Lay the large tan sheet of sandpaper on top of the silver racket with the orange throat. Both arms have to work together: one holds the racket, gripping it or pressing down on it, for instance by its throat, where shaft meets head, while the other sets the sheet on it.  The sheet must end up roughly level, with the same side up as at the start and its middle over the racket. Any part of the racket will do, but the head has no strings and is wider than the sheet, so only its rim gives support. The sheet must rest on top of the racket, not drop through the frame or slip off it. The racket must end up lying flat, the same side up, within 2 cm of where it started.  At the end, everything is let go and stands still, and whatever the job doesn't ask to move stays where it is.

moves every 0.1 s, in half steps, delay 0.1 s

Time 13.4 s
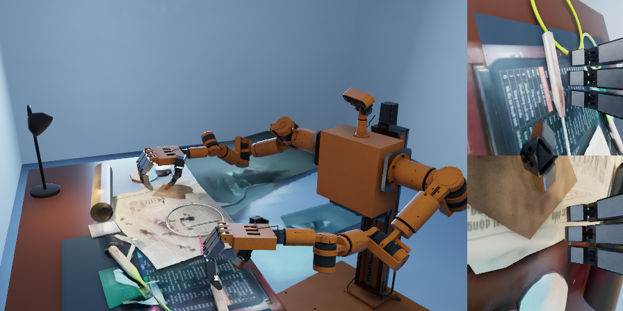C520 R418704712503600498591497458052e511709806 L498696540500600499441500419057e620698587 E483535

R500504500
R500506500
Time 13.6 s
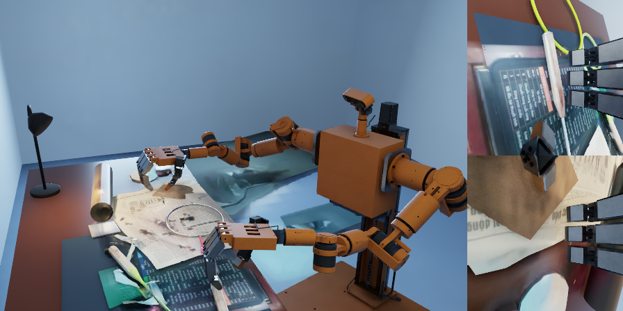C520 R418704712503600498591497458052e511710806 L498696540500600499441500419057e620698587 E483535

R500506500
R500506500
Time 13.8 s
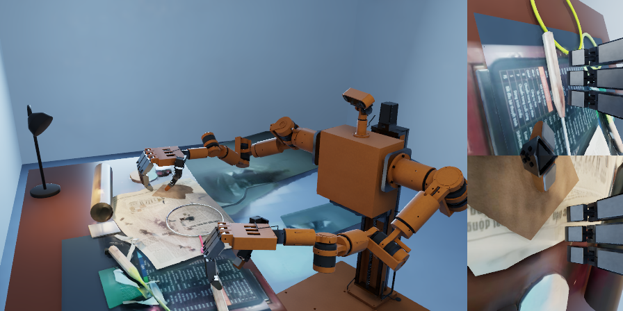C520 R418705712503600498591497458052e511710806 L498696540500600499441500419057e620698587 E483535

R500506500
hold
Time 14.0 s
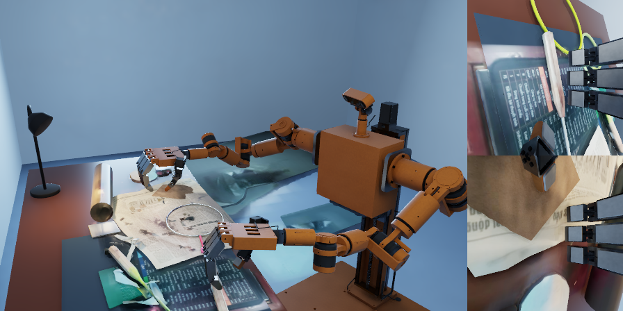C520 R418705711503600498591497459052e511710806 L498696540500600499441500419057e620698587 E483535

R500504500
R500506500
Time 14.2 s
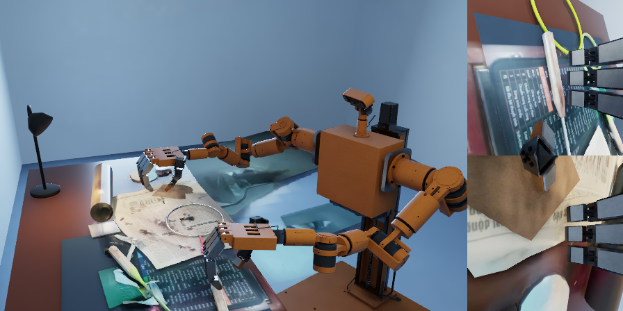C520 R418705711502600498591497459051e511710806 L498696540500600499441500419057e620698587 E483535

R500500500
R500500500
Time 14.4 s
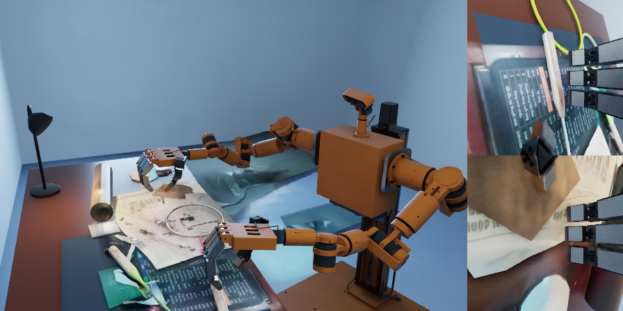C520 R418705711502600498591497459051e512710806 L498696540500600499441500419057e620698587 E483535

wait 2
R500504500 L501508498
R500506500 L501516498
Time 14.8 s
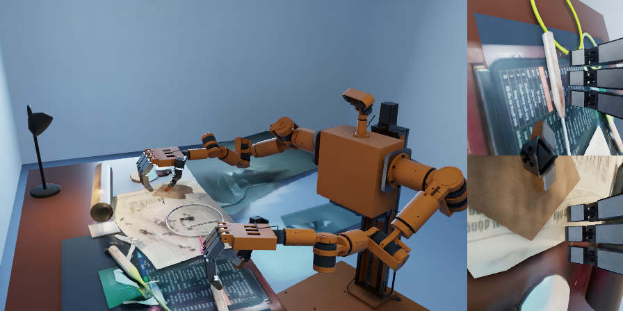C520 R418706711502600498591497458051e512710806 L498696540500600499441499419057e620698587 E483535

R500506500500500500491 L501518498499500502500
R500506500500500500491 L501516498e513516488
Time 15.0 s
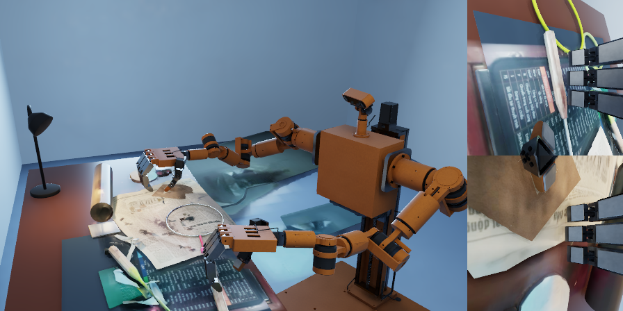C520 R418706711502600498591497458046e512711806 L498698540500600499441499420057e620699587 E483535

R500508500500500500492 L500514500e515514484
R500506500500500500489 L501512498
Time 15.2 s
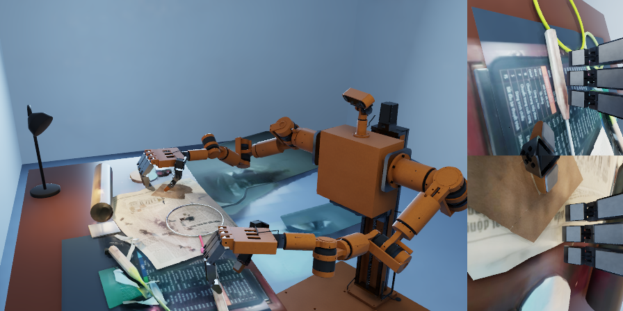C520 R418706711502600497591497458037e512711806 L498700540499600499441499420057e621701586 E483535

R500506500500500500491 L501510498
R500506500500500500489 L500510500
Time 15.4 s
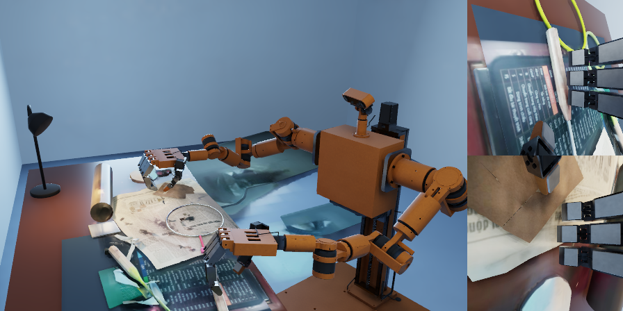C520 R418707711502600497591497459027e512711806 L498701540499600499441499420057e622701585 E483535

R502508501500500500491 L500510500
R500506500500500500488 L500506500e511508489
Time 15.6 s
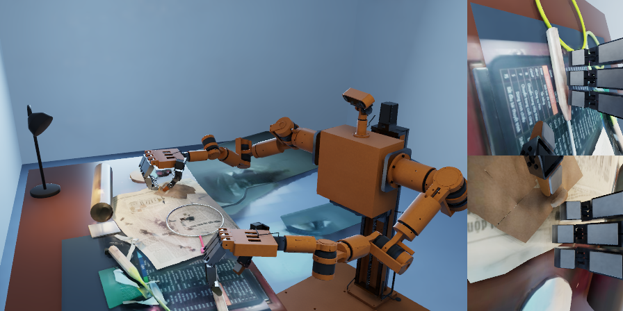C520 R418707711502600497591497458016e512711806 L498701540498600499441498420057e622702585 E483535

R499506502501500498492 L500504500e512508485
R500504500500500500491
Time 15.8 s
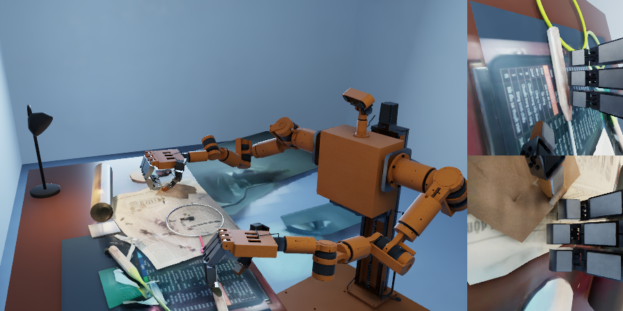C520 R418708711502600497591497459005e513712806 L498701540498600499441499419058e623702584 E483535

hold
hold
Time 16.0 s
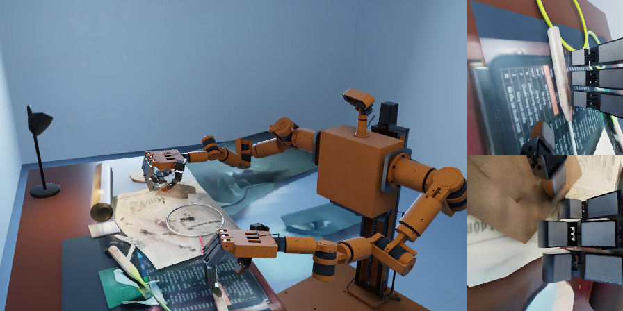C520 R418709711503600497591496459000e513712806 L498701540498600500441499419058e624703583 E483535

R502488501
R504476501
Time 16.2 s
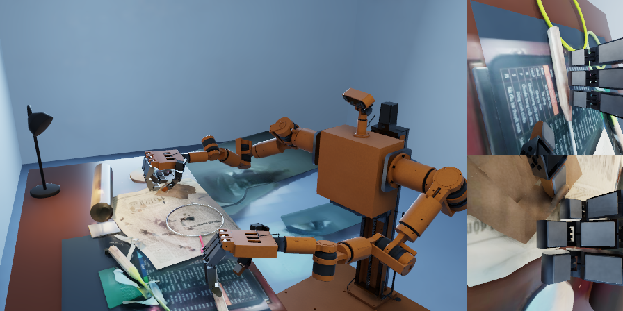C520 R418709711503600497591496458000e513711806 L498701540498600500441499419058e624703583 E483535

R506458500
R507442498
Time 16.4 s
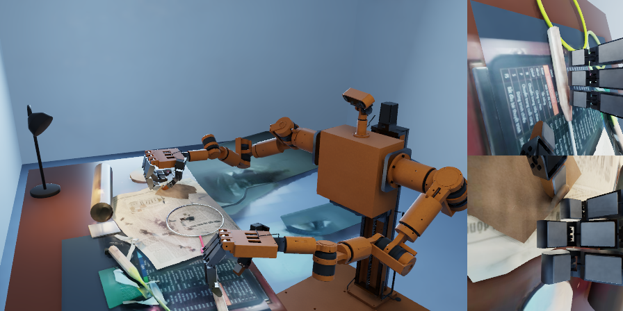C520 R418706711503600498591496458000e512710806 L498701540498600500441499419058e624703583 E483535

R507448498
R505456498 Le509504488
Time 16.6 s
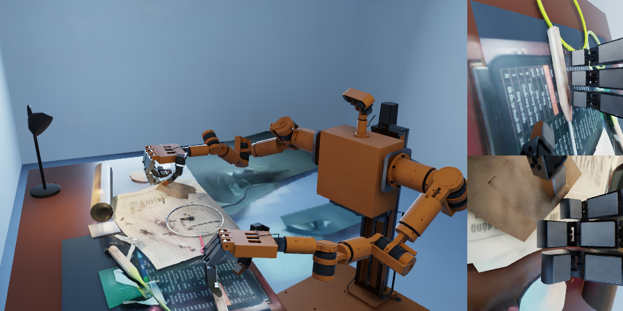C520 R419700711503600498591496458000e510709805 L498701540498600500441499419058e624703583 E483535

R503478499 Le509504488
R501494498
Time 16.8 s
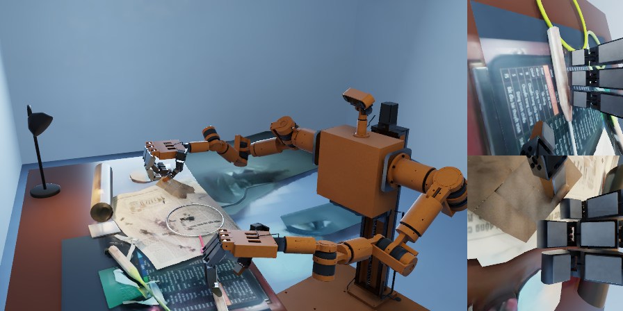C520 R420697711503600498591496458000e508707805 L498701540498600499441498419058e624703582 E483535

hold
hold
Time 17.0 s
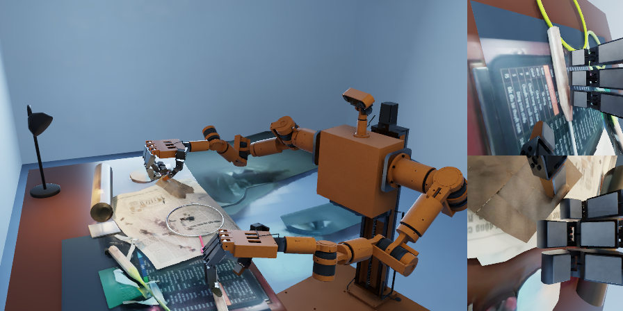C520 R420695711503600497591496458000e508707805 L498702540499600499441499420058e625703582 E483535

hold
R507482498504500506500
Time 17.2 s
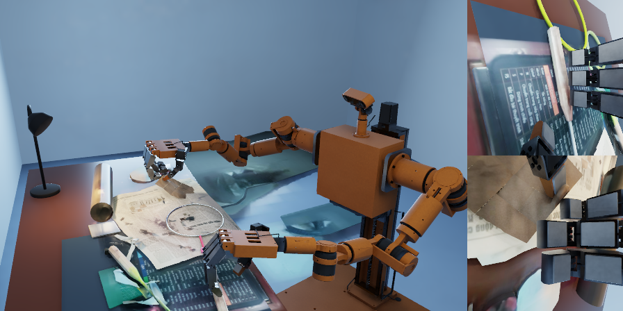C520 R420695711503600497591496458000e508707805 L498702540499600499441499420058e625703582 E483535

R516464497507500511500
R529440492510500519500
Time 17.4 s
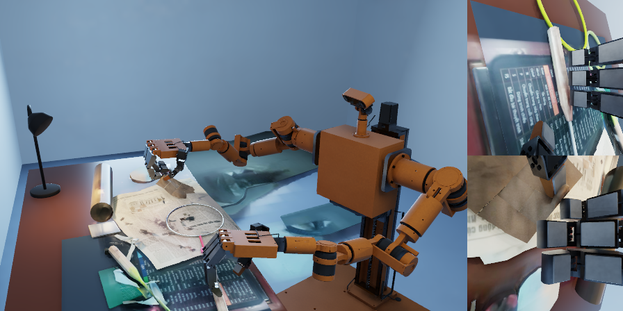C520 R421694711500600500591499459000e508707804 L498702540499600499441499420058e625703582 E483535

R539420487512500526500 L500502500
R554406476512496530500
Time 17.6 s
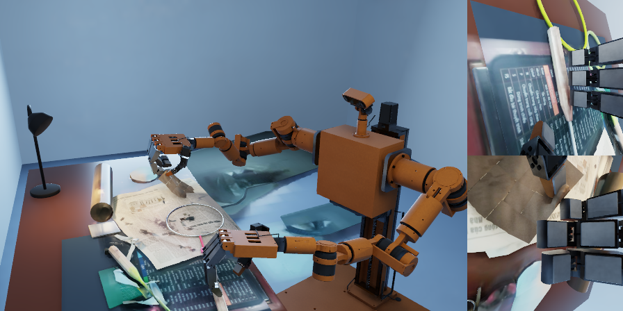C520 R424687710492600504591509459000e506706803 L498702540499600499441499420058e625703582 E483535

R567402465512494530500
R574410451509492527500 L500502500
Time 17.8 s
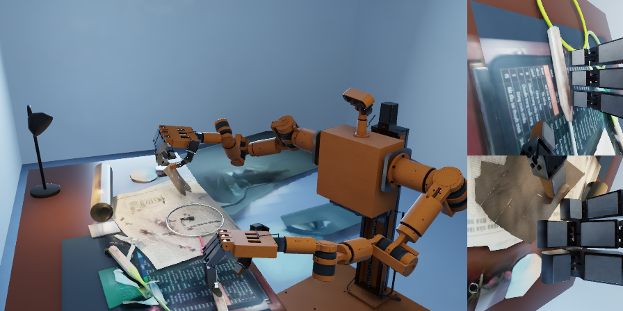C520 R431676707481598509590521461000e504705800 L498702540499600499441499420058e625703582 E483535

R576420441509490522500
R573442421506490517500 L500502500e509504486
